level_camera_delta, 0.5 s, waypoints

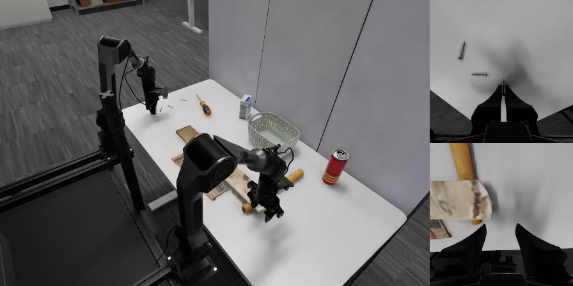R 158 767 523, -1 100 0, 57 1 -82, 56. L -300 817 1141, 0 100 1, -4 1 -100, 5. Camera 840, 0 67 74, 100 -1 0

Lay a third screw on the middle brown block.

R500500500500500500499 L504458498499500500495
